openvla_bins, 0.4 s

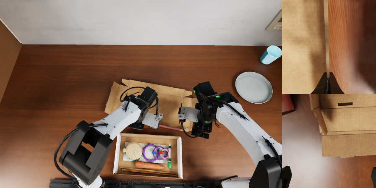R 247 130 788, 2 42 91, 25 -88 40, 94. L -15 123 853, -2 33 95, -21 92 -32, 3. Camera 868, -1 -42 -91

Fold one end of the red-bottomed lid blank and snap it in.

127 128 128 128 128 128 251 128 128 128 128 128 129 0
